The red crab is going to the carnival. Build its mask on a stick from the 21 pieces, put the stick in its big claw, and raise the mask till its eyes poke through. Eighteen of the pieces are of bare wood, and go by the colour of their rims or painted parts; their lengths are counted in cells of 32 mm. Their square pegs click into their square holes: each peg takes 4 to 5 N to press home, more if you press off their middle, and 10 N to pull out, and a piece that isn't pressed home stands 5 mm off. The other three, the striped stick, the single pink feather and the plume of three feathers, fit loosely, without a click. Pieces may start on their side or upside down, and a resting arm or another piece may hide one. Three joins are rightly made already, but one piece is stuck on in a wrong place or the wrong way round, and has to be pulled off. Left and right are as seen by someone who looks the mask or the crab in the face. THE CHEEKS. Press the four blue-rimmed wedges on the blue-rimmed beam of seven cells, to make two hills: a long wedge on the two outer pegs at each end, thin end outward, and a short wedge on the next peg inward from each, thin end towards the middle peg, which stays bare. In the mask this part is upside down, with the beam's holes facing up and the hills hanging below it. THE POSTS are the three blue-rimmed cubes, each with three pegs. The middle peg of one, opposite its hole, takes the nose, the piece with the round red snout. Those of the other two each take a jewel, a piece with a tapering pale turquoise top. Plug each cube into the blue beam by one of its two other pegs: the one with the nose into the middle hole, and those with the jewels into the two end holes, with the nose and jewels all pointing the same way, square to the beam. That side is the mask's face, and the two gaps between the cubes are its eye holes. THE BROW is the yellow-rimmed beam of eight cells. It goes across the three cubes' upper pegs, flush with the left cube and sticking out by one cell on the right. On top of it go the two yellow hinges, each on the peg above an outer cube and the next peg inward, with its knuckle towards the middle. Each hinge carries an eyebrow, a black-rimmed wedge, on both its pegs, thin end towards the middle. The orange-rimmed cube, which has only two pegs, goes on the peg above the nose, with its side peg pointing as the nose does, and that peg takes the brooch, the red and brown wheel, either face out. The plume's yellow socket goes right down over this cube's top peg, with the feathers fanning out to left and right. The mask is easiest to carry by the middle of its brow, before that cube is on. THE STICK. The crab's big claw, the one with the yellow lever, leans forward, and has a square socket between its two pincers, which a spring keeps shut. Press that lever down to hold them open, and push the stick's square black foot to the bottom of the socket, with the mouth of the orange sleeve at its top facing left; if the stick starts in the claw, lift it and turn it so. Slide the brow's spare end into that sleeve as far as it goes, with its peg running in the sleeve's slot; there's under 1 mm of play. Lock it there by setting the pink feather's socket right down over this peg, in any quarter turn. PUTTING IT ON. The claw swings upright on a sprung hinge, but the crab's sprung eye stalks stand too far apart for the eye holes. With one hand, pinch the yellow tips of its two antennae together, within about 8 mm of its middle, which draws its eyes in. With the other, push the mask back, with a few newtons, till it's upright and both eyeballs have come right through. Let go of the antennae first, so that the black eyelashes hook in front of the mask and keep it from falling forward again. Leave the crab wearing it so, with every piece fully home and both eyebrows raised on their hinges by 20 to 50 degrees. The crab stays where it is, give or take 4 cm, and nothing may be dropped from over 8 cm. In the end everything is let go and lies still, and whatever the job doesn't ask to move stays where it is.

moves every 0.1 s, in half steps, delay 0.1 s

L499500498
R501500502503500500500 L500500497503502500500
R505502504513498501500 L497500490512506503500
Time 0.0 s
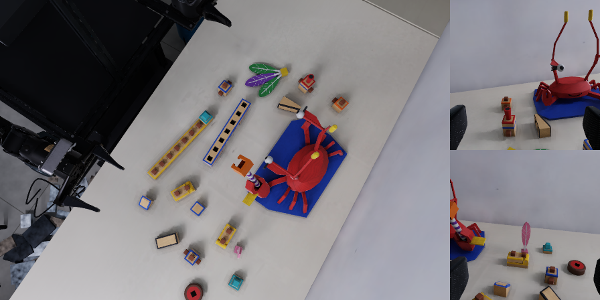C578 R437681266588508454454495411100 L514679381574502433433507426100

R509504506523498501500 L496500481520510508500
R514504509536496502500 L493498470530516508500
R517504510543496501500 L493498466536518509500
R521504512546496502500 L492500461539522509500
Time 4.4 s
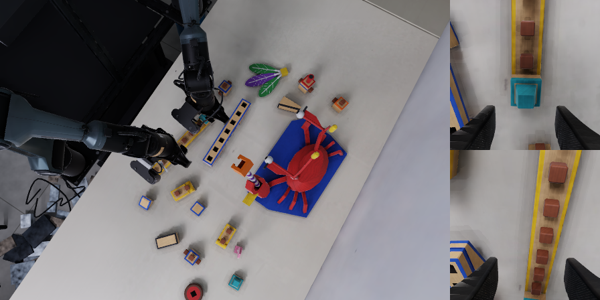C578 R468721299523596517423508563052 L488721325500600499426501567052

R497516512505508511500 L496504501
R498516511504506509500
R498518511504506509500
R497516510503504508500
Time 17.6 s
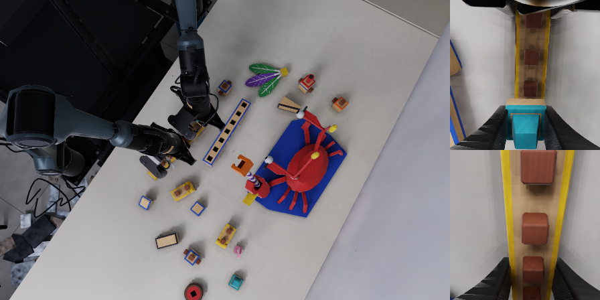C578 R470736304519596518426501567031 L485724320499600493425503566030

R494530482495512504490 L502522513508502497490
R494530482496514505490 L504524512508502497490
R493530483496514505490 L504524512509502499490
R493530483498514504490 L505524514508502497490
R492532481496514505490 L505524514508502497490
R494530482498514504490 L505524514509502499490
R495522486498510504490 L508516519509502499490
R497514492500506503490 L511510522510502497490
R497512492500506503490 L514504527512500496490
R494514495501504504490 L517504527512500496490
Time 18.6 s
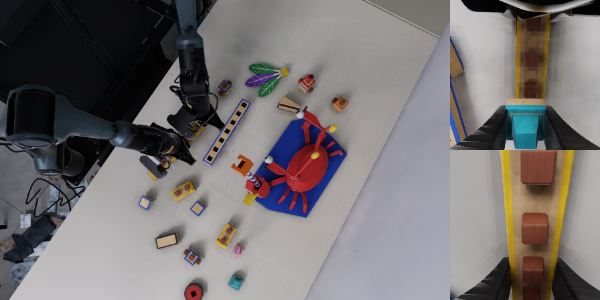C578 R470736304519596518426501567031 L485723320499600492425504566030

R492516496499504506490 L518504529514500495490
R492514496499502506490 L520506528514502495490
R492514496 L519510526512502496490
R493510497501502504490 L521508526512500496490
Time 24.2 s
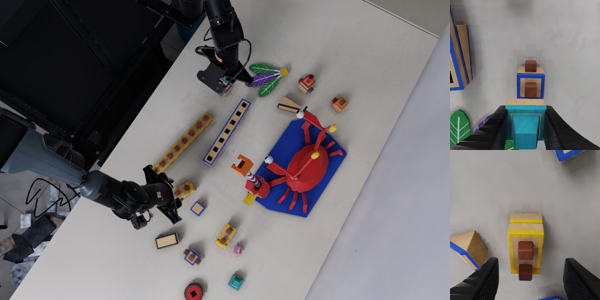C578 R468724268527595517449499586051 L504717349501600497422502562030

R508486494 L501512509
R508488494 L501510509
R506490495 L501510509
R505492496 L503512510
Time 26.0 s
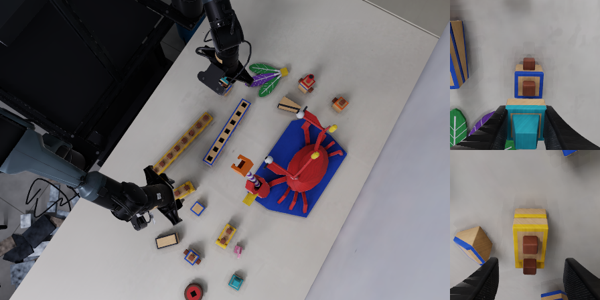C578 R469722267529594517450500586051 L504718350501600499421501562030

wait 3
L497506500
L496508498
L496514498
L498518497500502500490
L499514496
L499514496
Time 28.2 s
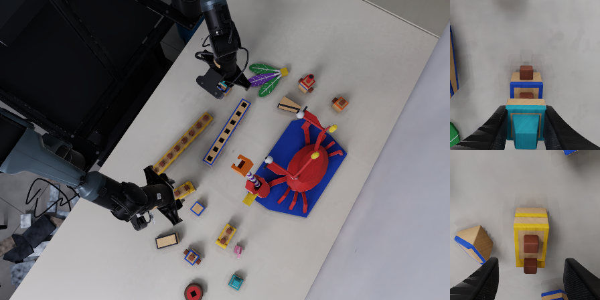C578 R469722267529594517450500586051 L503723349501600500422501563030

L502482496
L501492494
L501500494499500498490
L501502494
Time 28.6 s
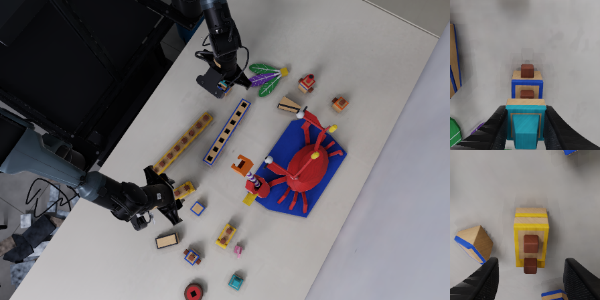C578 R469722267529594517450500586051 L503722349501600500421501562030

L499504496
L498508497
L498508497
L499506498
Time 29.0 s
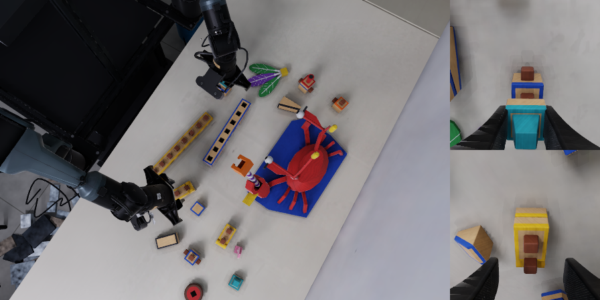C578 R469722267529594517450500586051 L503723349501600500422501562030

hold
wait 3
L497504500
L497506500
L497508500
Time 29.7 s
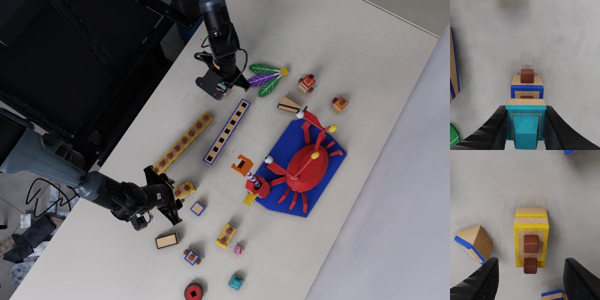C578 R469722267529594517450500586051 L502724349501600500422501562030

L497508500
L499504498
hold
hold
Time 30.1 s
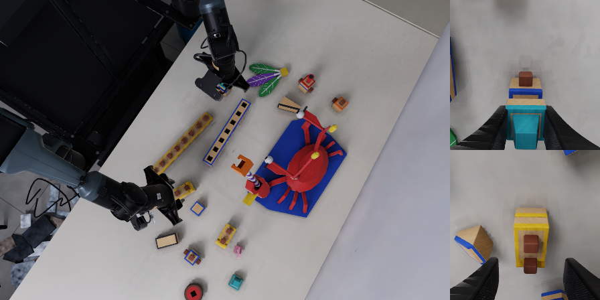C578 R469722267529594517450500586051 L502725349501600500422501562030

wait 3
L500500500
L500502500
L500504500
L500506500
L500510500
L500510503
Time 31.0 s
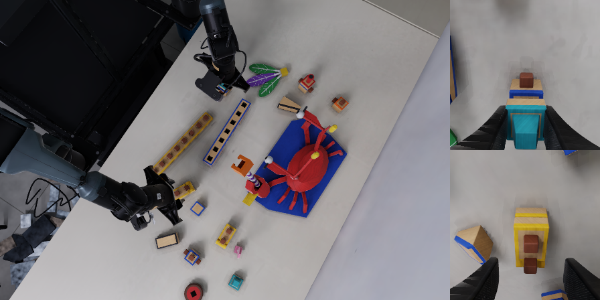C578 R469722267529594517450500586051 L502725348502600500422501562030

L500508503
L501506502
L500504500
hold
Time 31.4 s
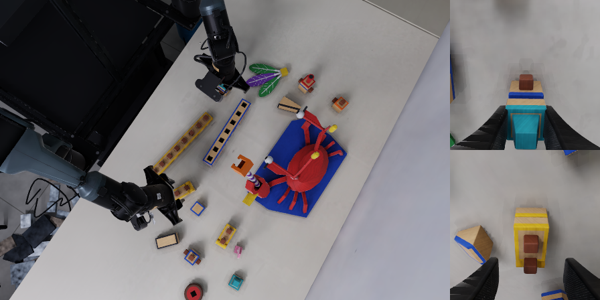C578 R469722267529594517450500586051 L502726348501600500422501562030

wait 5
L500506503
L499510506
L497514507503500500490
L497514510
L495516511
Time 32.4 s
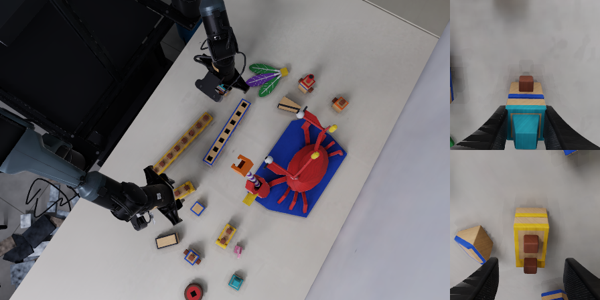C578 R469722267529594517450500586051 L502727349502600499422502562030

L497514512504500502490
L497514512
L497514512
L497514512
L497514512507500503490
L497514512505500504490
L497514512
L499510508502502503490
L501504504503500500490
L500502503
L501500502500500500490
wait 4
R503508500
R504516502
R507524503 L500500500500500500514
R507534507 L501500502500500500512
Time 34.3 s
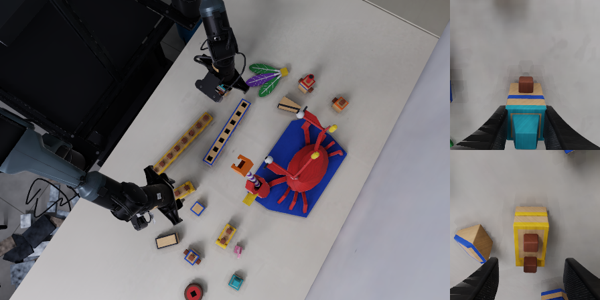C578 R469722267530594518450500586051 L502727349502600499422502562031

R505532506 L501498502500500500509
R500528507 L500494500
R497520507 L500482500
R495518506 L500472500
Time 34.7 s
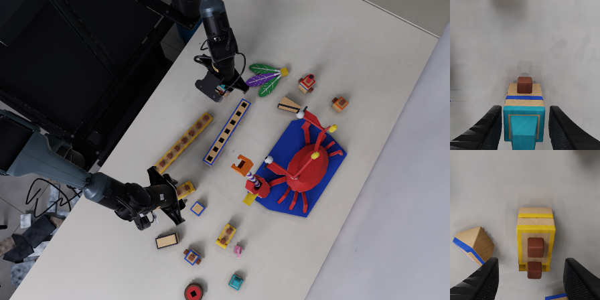C578 R470725267531594517450500587051 L502728349502600500422502562041

R495516506 L502452499499498498500
R495516506 L503434498496496498500
R495516506 L511428502490486497500
R494516505 L516432506488476497500
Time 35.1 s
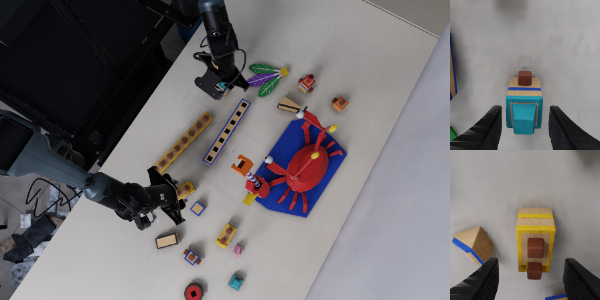C578 R471725268531594517450500587051 L502721349502600498421503562041

R494516505 L523440511482466496500
R495512504 L528446515478460494500
R497508502 L528452519477458495500
R498508504 L527458520475456496500
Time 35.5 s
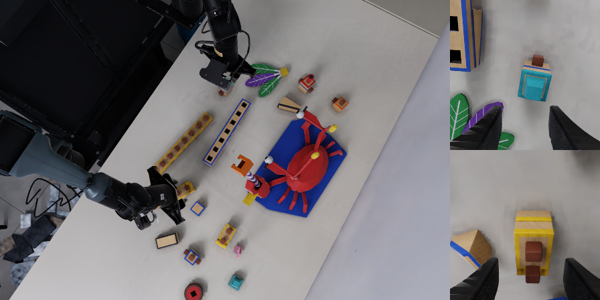C578 R470726268530594517450500587051 L506714352507599490411511545041

R497508502 L527458517474456494500
R497508502 L527458517472456495500
R497508502 L527458517472456495500
R497508502 L526458519470456497500
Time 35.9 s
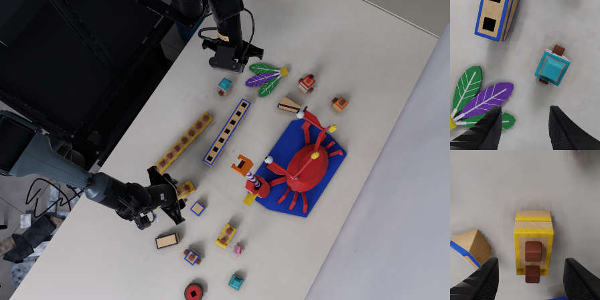C578 R470726268530594517450500587051 L511709356514597480404518522041

R497508502 L523458518469454495500
R497508502 L521458519468456496500
R497506502 L522460521468456496500
L524460522468456496500
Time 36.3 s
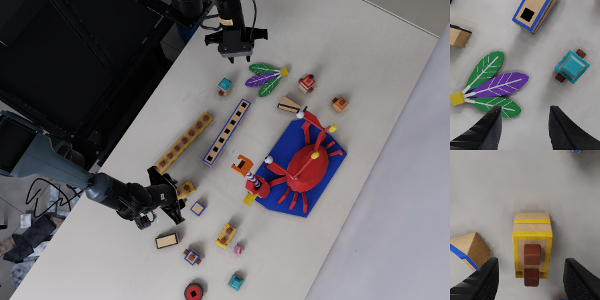C578 R470726268529594518450499587051 L515704360522593470403522496041

L521460522468456496500
L519460523468458496500
L519460523466458497500
L519460526465458496500
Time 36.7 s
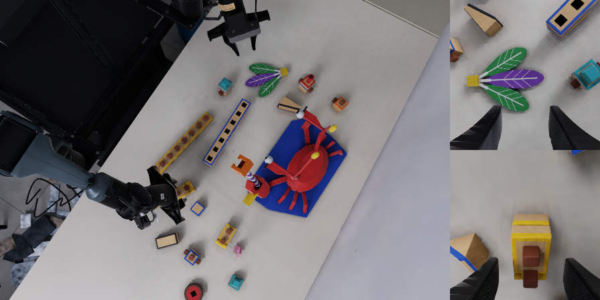C578 R470727268529594518450499586051 L518700365532587463407522471041

L518460524465458496500
L516462526465460496500
L517462527465460496500
L516462526465462496500
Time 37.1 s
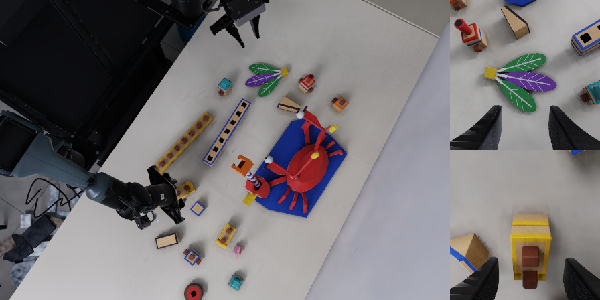C578 R470727268529594518450499586051 L521696370543579457416518448041

L512470516472472495500
L508472514475476496500
L508474514475478496500
L508472514475478496500
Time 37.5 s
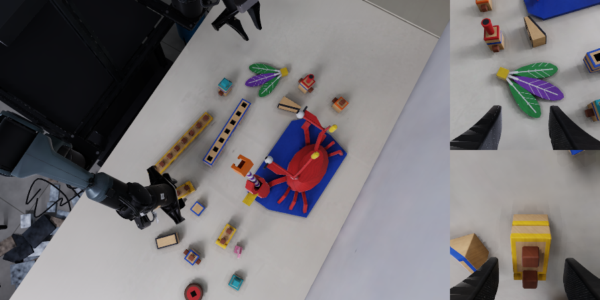C578 R470727268529594518450499586051 L522694373550574455424512436041

L507474510480484497500
L506474508480484497500
L505476511479484495500
L505476511479482495500
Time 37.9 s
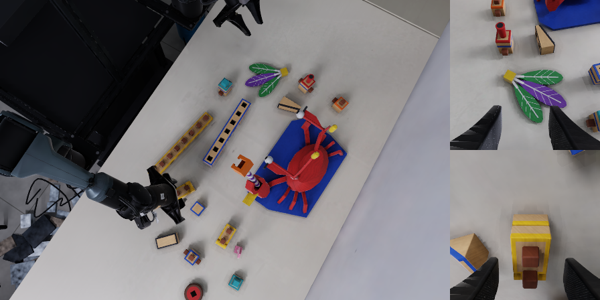C578 R470727268529594518450499586051 L523692376556569454431507428041

L504478509482486496500
L504478505486490498500
L504480502490494497500
L502484499492496496500
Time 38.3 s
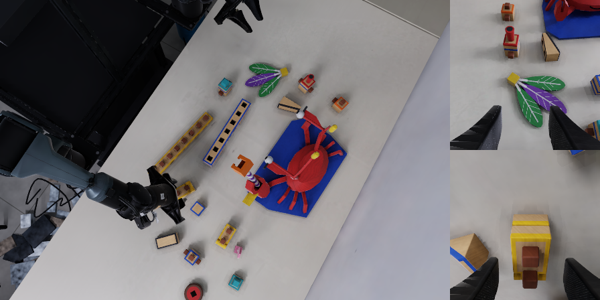C578 R470727268529594518450499586051 L523691377558566453436503423041

L502484499495498496500
L502484499495498496500
L502484499495500496500
L500484497495500496500
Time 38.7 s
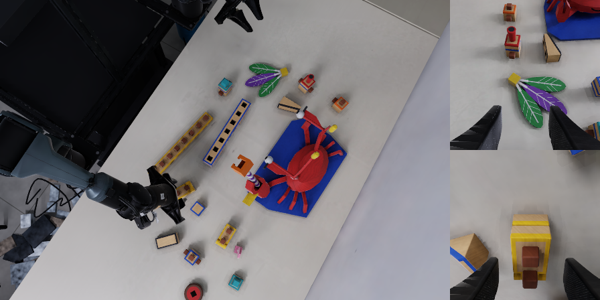C578 R470727268529594518450499586051 L523691377559566453437502423041

L500484497495500496500
L500484497495500496500
L502484499495498496500
L502484499495500496500
L502484499495498496500
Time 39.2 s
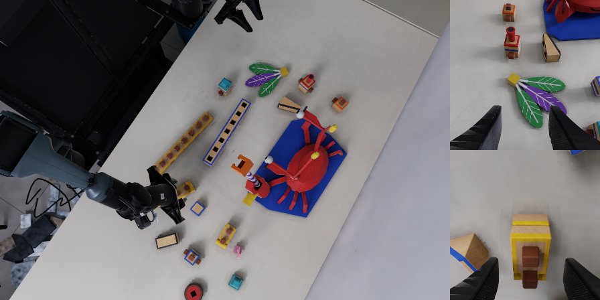C578 R470727268529594518450499586051 L523691377559566453436502423041

L500484497495500496500
L500484497495498496500
L500484497495500496500
L500484497495500496500
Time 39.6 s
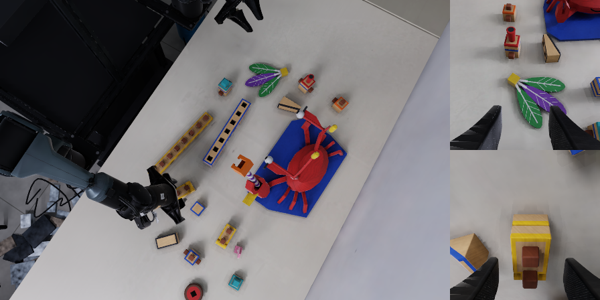C578 R470727268529594518450499586051 L523691377559566453437502422041

L502484499496500495500
L502484499495500496500
L502484499495498496500
L500484497
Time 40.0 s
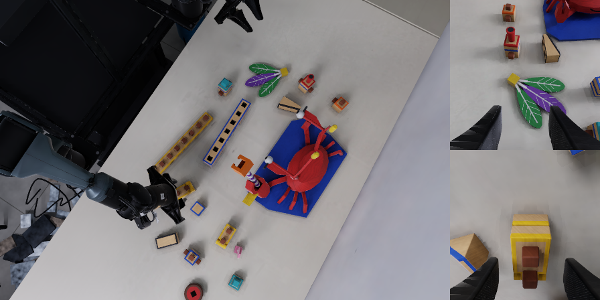C578 R470727268529594518450499586051 L523691377559566453436502423041

L502484499
L502484499
L500484497
L500484497495500496500
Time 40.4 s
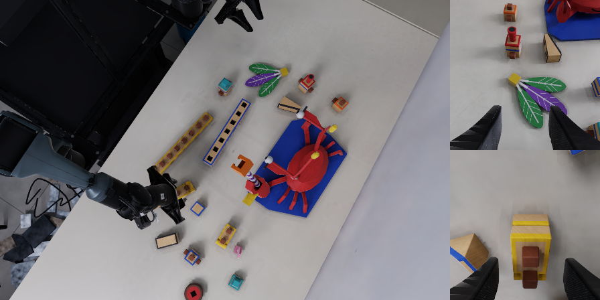C578 R470727268529594518450499586051 L523691377559566454437502422041

R504508502 L500484497495500496500
R507516503 L500484497496500495500
R511524505 L500484497495500496500
R512526506498498501500 L500484497495500496500
R511524505 L500484497495500496500
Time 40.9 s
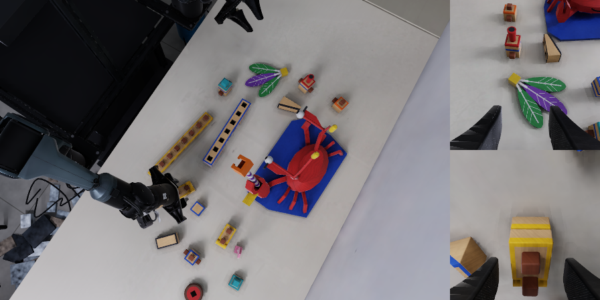C578 R471730269529594518450499586051 L523691377559566453437502423041

R510518503 L500484497495500496500
R508514501 L502484499495500496500
R508514501 L502484499495500496500
R508514501 L500484497
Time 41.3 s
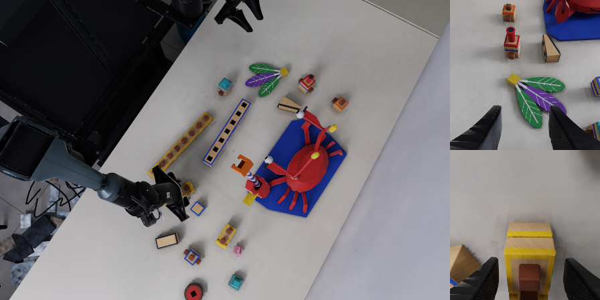C578 R472733270528594518449499586051 L523691377559566453436502423041

R508512501 L500484497
R507510503 L500484497
R506508501 L502484499
R504506499 L500484497495498496500
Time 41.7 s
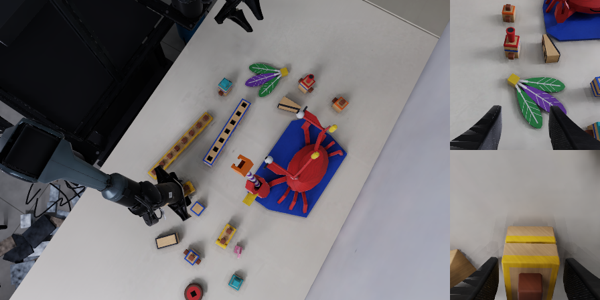C578 R473735270528594518449499586051 L523691377559566453436502423041

R504502499 L500484497
R502500499499500498460 L502484499495498496500
R502498499499500498460 L500484497
R502498499499500498464 L500484497
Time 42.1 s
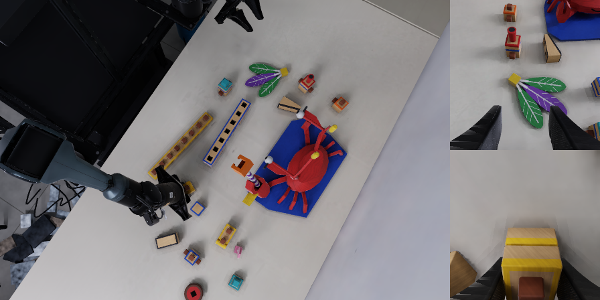C578 R473736270528594517449500586031 L523691377559566453437502422041

R502498499500500500470 L500484497
R500498500500500500470 L500484497
R500498500500500500470 L500484497
L500484497
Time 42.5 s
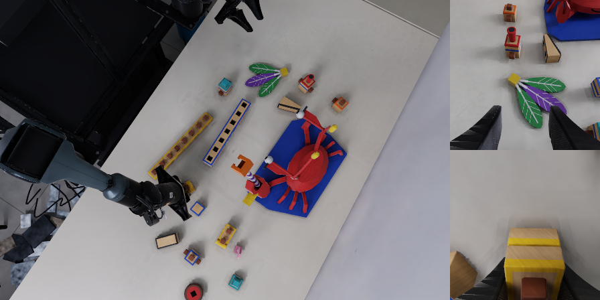C578 R473736270528594517449500586031 L523690377559565453437502422041

L500488497
L502490496
L500490497
L500492497
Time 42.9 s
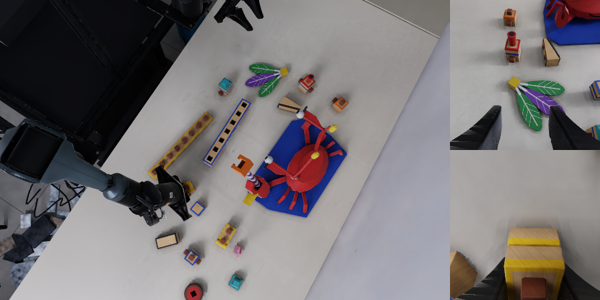C578 R473736270528594517449500586031 L523689377560564452437501422041

L500492497
L502492499
L502492499
L502492499
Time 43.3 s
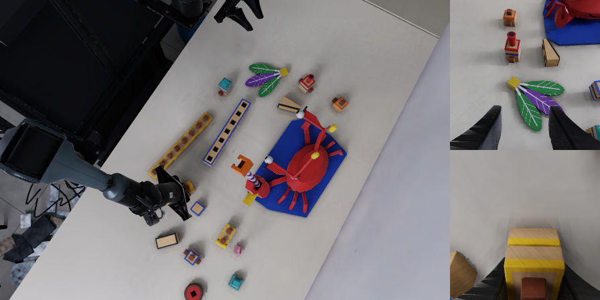C578 R473736270528594517449500586031 L523689377560564452437502422041

L500492497
L500492497
L502492499
L502492499
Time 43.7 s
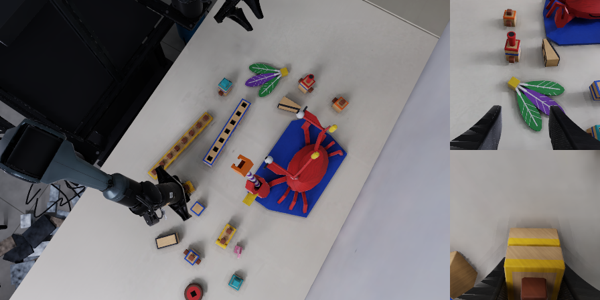C578 R473736270528594517449500586031 L523689377560564452437502422041

R503496500 L502492499
R503494500 L502492499
R503478500 L502492499
R502464499 L502492499
R498446511500494497490 L502492499
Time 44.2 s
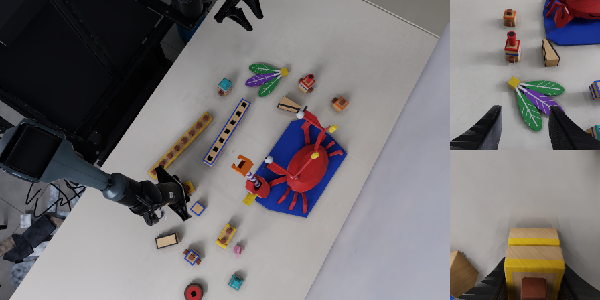C578 R473735270528595517450500586031 L523689377560564452437501422041

R492436523500490497490 L502492499
R477440544502482499490 L502492499
R466450559503476500490 L502492499
R459462564502474503490 L502492499
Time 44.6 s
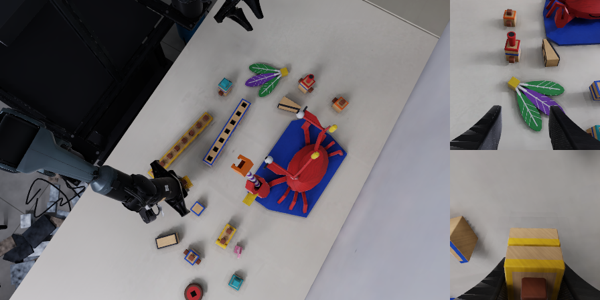C578 R472726273529594518445501583031 L523689377560564452437501422041

R452472564502474503490 L502492499
R453476558502474503490 L502492499
R457480550501478502490 L502492499
R463484541501480502490 L502492499
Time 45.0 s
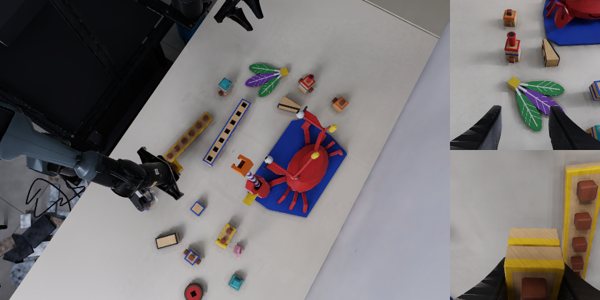C578 R465720284525594523433500574031 L523689377560564452437501422041

R475490528501486502490 L502494499
R479498522501488502490 L502494499
R482504523500488500490 L502496499
R482506523500490500490
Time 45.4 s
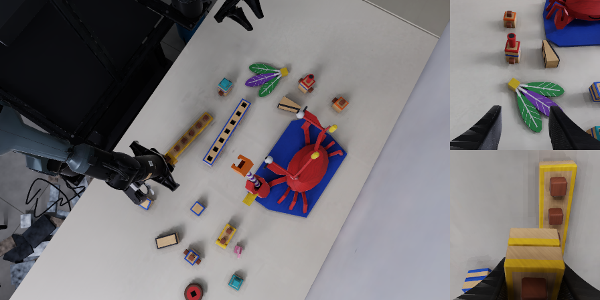C578 R461719288523594524429499570031 L523689377561563452437502422041

R486506518500492500490
R494508512
R498510511
R501512509
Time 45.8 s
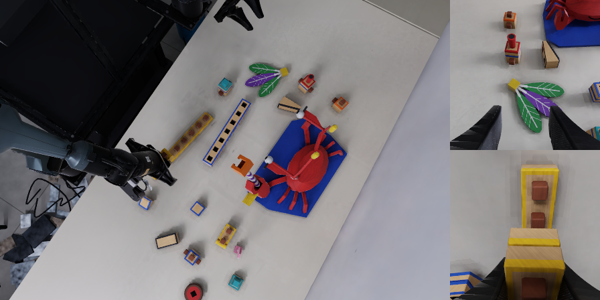C578 R459721290521594525426499567031 L523689377561563452437502422041

R500510507
R499510506
R499510506
R498508504
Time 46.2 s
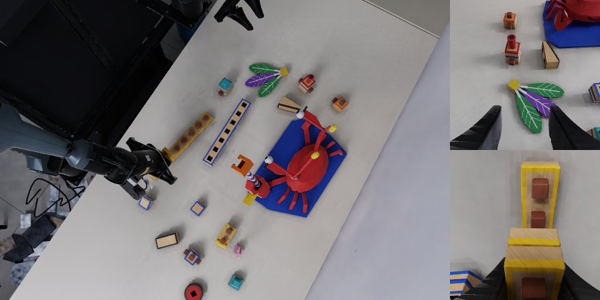C578 R459721291523594525426500567031 L523688377561563452437502422041

R498508504
R498508504
R498506504
R498506504
R497506502
R497506502
R497506502
R498506504
R498506504
R498504501
R498504501
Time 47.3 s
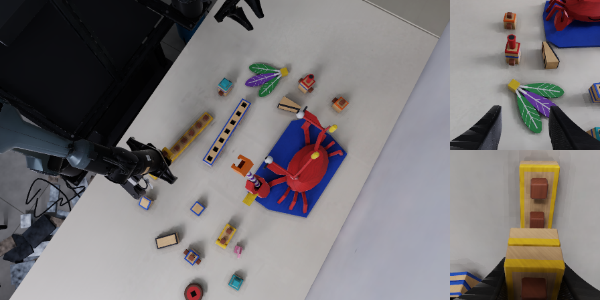C578 R459722291522594525426500567031 L523688377561563452437502422041

R498504501
R500504503
R498504501
R498504501
R498504501
R500504503
R500504503
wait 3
R498506501
R498510501
R498516501
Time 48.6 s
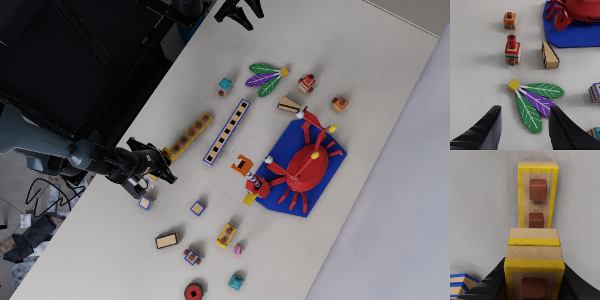C578 R459723292522594526426499567031 L523688377561563452437502422041

R500516503
R501512502
R501512502
R502514503
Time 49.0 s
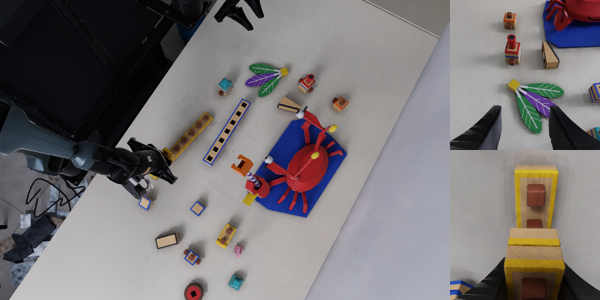C578 R459725292522594526426499567031 L523688377561563452437502422041

R501514504
R501512504
R500508503
R500506503
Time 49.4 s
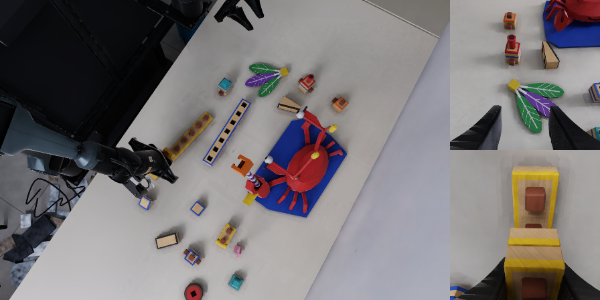C578 R459727292522594526426499567031 L523688377561563452437502422041

hold
hold
hold
hold
